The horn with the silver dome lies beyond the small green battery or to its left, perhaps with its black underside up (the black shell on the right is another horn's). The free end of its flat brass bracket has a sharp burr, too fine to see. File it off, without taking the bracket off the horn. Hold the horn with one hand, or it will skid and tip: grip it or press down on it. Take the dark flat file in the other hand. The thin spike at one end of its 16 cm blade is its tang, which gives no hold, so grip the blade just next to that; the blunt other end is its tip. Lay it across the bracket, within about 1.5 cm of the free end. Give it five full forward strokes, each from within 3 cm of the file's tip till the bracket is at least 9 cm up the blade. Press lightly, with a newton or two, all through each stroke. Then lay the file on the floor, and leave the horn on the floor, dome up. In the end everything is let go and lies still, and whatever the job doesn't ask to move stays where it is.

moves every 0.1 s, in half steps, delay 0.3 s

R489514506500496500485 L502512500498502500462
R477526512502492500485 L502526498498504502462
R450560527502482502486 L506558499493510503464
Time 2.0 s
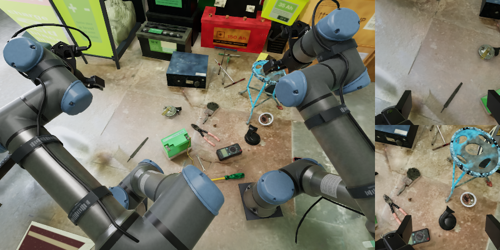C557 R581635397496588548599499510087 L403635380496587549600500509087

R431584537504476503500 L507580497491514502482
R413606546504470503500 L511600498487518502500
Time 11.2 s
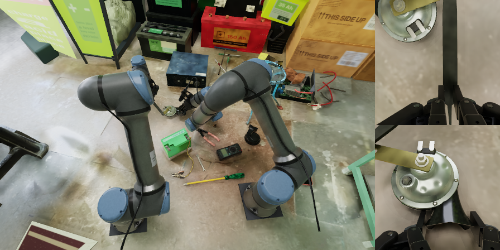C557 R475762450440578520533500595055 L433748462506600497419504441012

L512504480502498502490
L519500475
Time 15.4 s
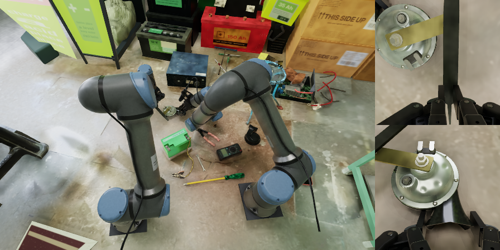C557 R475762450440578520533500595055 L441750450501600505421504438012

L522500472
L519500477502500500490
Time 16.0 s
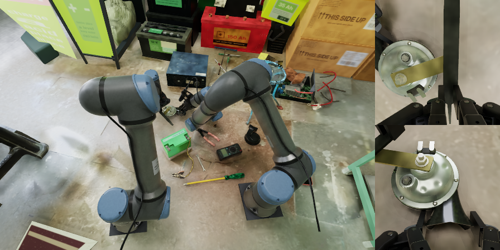C557 R475762450440578520533500595055 L448749441499600507421504438012

L459484551
L446492565
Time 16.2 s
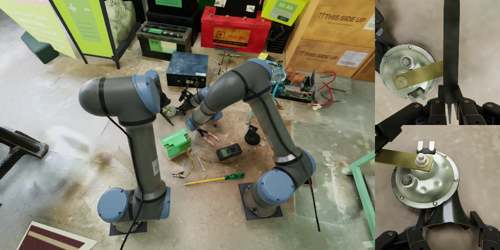C557 R475762450440578520533500595055 L448749441499600507421504438012

L438502573
L440506574
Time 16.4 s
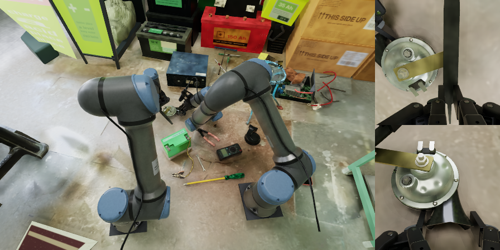C557 R475762450440578520533500595055 L446747444499600507421504438012

L452510558
L462512545
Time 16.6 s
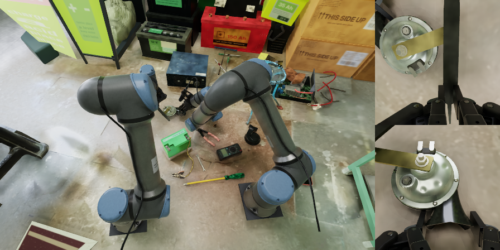C557 R475762450440578520533500595055 L439746452499600507421504438012

L482514521502500502490
L492514509
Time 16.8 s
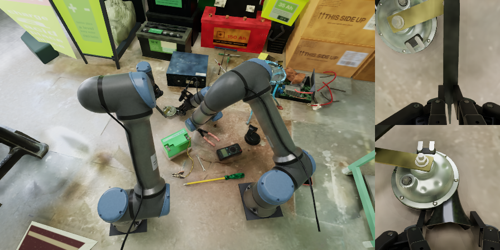C557 R475762450440578520533500595055 L435747456499600507421504438012

L503510495504498503490
L508508491504498503490
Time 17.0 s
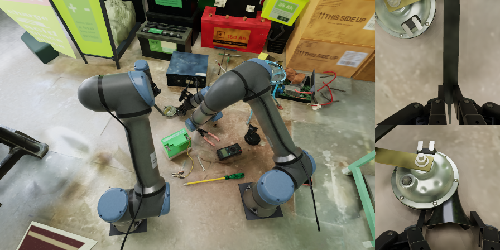C557 R475762450440578520533500595055 L432748461499600507421504438012

L516506481
L519502475
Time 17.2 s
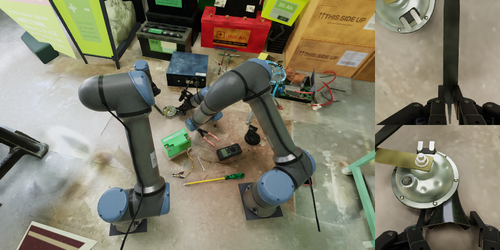C557 R475762450440578520533500595055 L432749461498600508421503438012

L527500467502500500490
L530500463
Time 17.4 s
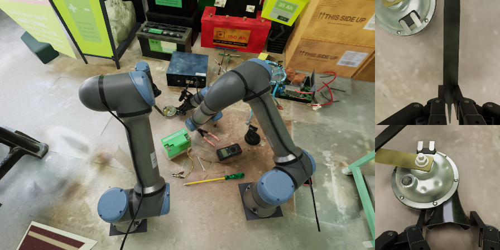C557 R475762450440578520533500595055 L433749460497600509422504438012

L533500460502500502490
L533500458
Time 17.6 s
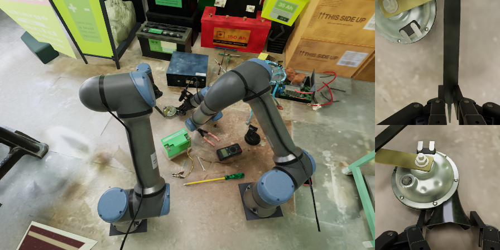C557 R475762450440578520533500595055 L435750456497599510422504438012

L533498458504500503490
L533498458
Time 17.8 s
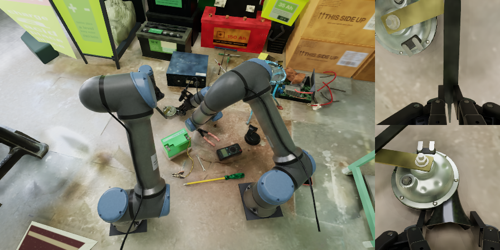C557 R475762450440578520533500595055 L438750454497599510422504438012

L530500461
L529500465502500502490
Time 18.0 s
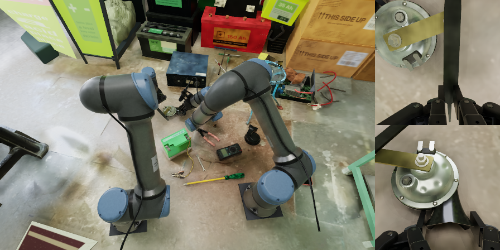C557 R475762450440578520533500595055 L441750450496599510422503438012

L524500472
L519500477
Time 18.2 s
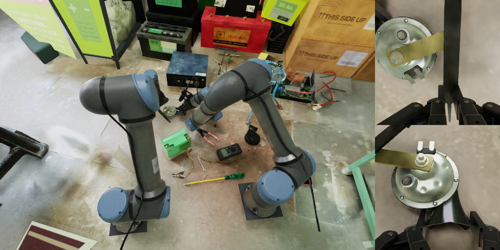C557 R475762450440578520533500595055 L444750446495599512422504438012

L511496484
L509492487
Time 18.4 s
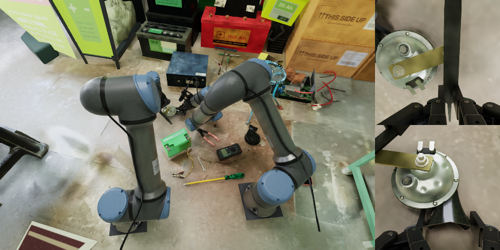C557 R475762450440578520533500595055 L447750443494599512422503438012

L503486495
L500486498
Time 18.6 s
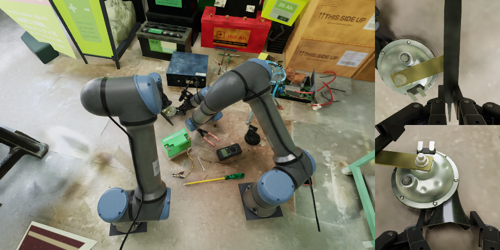C557 R475762450440578520533500595055 L448750441494599512422503438012

L500490500
L500494500
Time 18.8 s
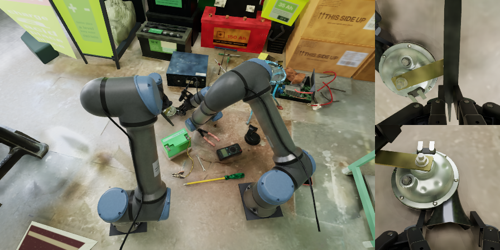C557 R475762450440578520533500595055 L448749440494599512422503438012

hold
hold
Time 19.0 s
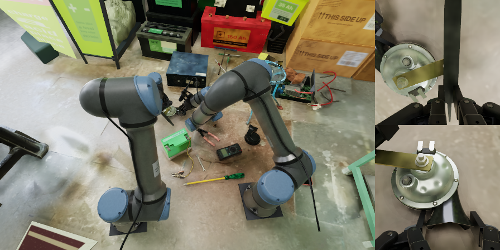C557 R475762450440578520533500595055 L448748440494599512422503438012

hold
hold
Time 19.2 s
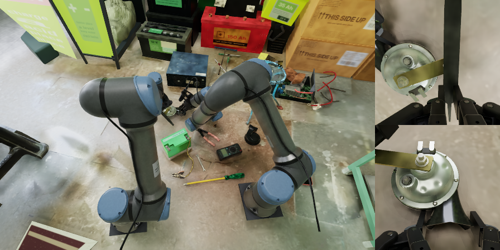C557 R475762450440578520533500595055 L448747440494599512422503438012

L490498508502490502490
L480496516504480503490
L459496541504482503490
L443496558502492500490
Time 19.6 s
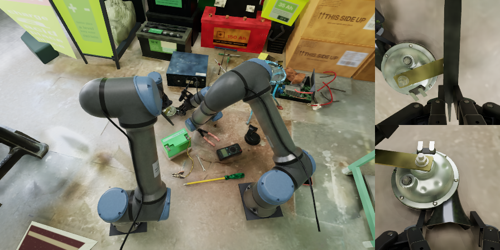C557 R475762450440578520533500595055 L448747440494599512422503437012

L433502570
L433506568
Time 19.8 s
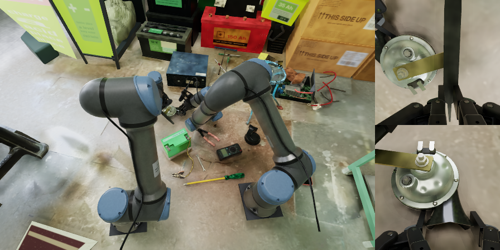C557 R475762450440578520533500595055 L445746443492599514427504431012

L446512554
L459512541
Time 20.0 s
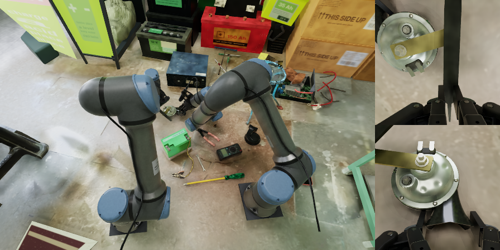C557 R475762450440578520533500595055 L439746450492599514428504431012

L482514519502500502490
L492514509
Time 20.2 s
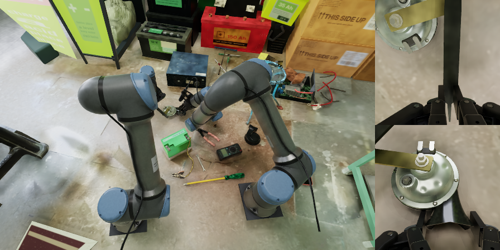C557 R475762450440578520533500595055 L435747454492599514428504431012

L502512498
L506510493
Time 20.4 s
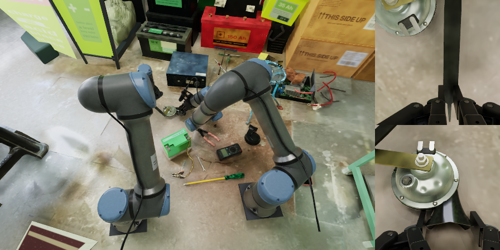C557 R475762450440578520533500595055 L432748457492599514428504431012

L516506483
L523504476502500502490
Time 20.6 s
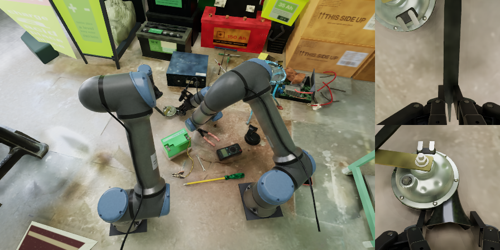C557 R475762450440578520533500595055 L431748458491598515428503431012

L531500469
L531500468
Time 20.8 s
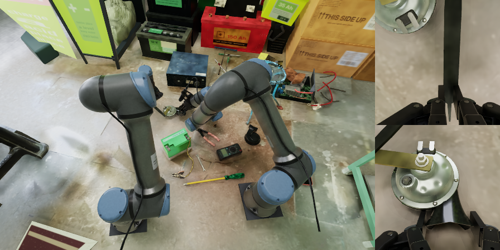C557 R475762450440578520533500595055 L432749457491599514428503431012

L536502462502500500490
L538500463
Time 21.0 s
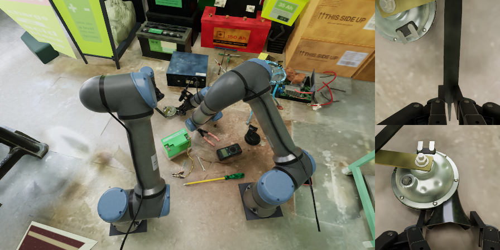C557 R475762450440578520533500595055 L435750454490598515428503431012

L539500461504500503490
L536500462
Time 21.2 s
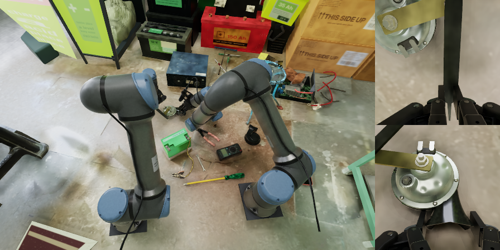C557 R475762450440578520533500595055 L437750452490598515428503431012

L533500466
L531500468502500502490
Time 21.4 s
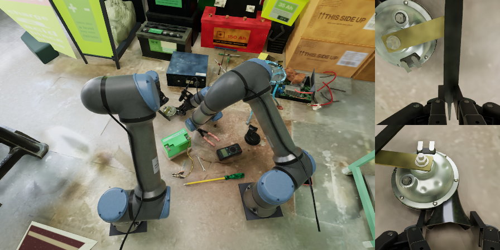C557 R475762450440578520533500595055 L441750447489598516428503431012

L524500474
L520500480
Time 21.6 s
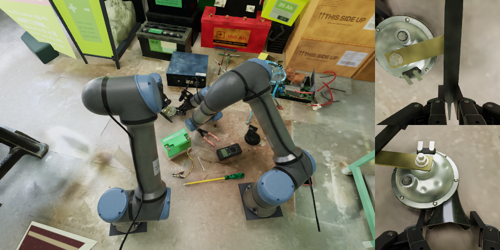C557 R475762450440578520533500595055 L444750445489598517428503431012

L513496488
L510492490
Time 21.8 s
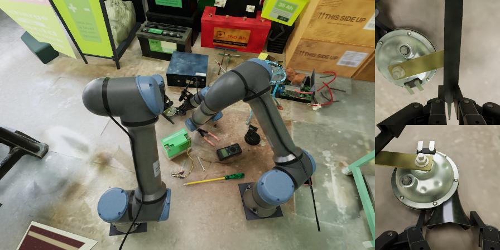C557 R475762450440578520533500595055 L447750441488598517428503431013

L503488495
L503486496
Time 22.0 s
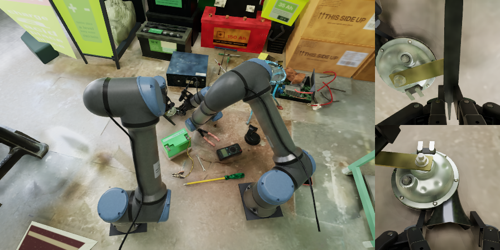C557 R475762450440578520533500595055 L448750440488598517428503431013

L500490500
L500496500
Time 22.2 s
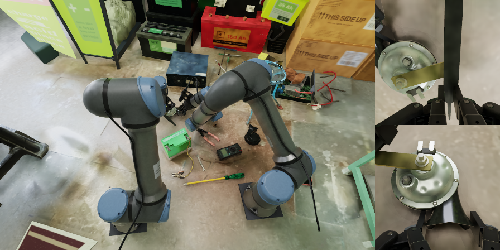C557 R475762450440578520533500595055 L449749439488598518428503431013

hold
hold
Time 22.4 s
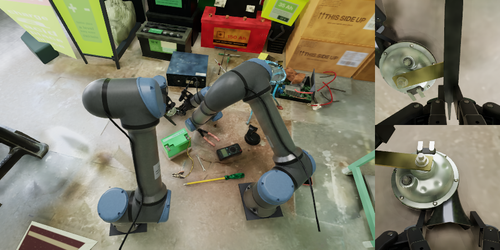C557 R475762450440578520533500595055 L449747439488598517428503431013

L489498514
L479498524502502500490
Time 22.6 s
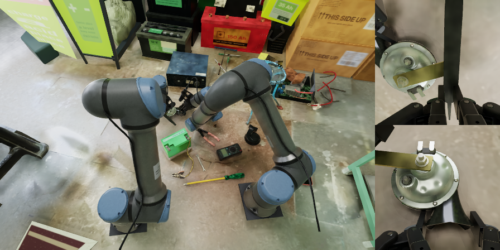C557 R475762450440578520533500595055 L449747439488598517428503431013

L458496549
L445498560
L434500572
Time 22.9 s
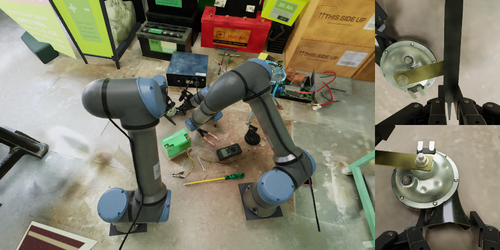C557 R475762450440578520533500595055 L447747441487598518427503431013

L433506568
L446512554
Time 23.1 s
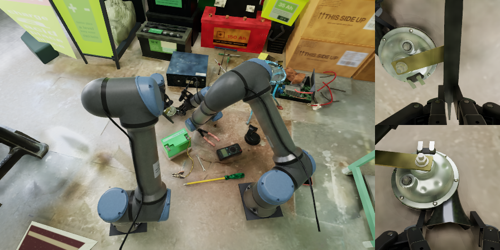C557 R475762450440578520533500595055 L443746446487597519427504432012

L459514541
L482516519
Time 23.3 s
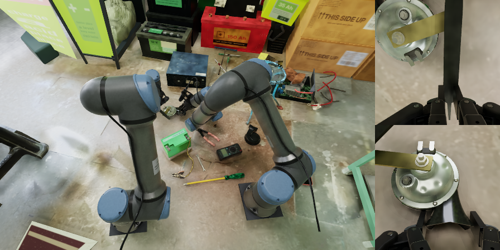C557 R475762450440578520533500595055 L437746453487597519427504432012

L492514509
L505512497502500502490
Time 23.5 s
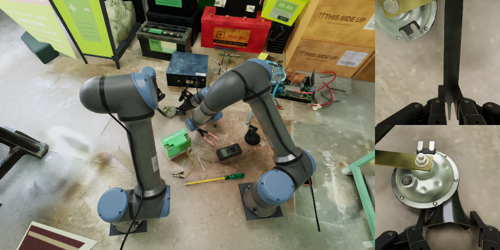C557 R475762450440578520533500595055 L433747456487597519427504432012

L508508491
L516506481
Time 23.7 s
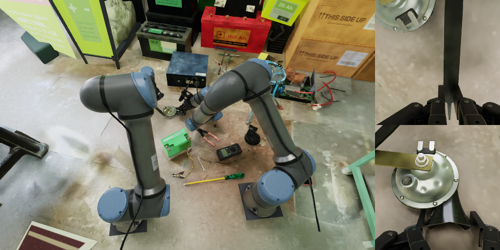C557 R475762450440578520533500595055 L432749458487597518427503432012

L521504476
L531502469502500500490
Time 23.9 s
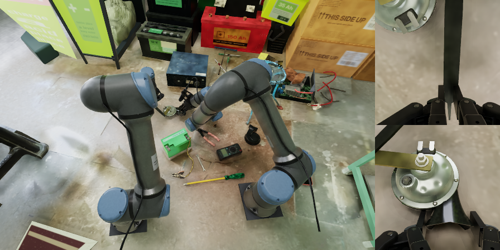C557 R475762450440578520533500595055 L432749457486597519427503432013

L533500468
L536500462502500502490
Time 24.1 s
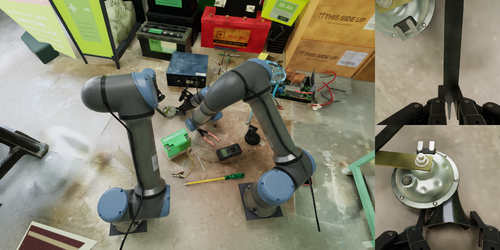C557 R475762450440578520533500595055 L434750455486597519427503432013

L536500462
L537500460504500503490
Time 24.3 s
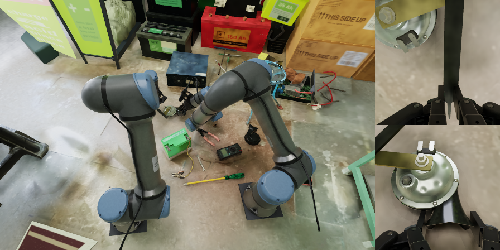C557 R475762450440578520533500595055 L437750452486597520427504432013

L536500462
L534500464
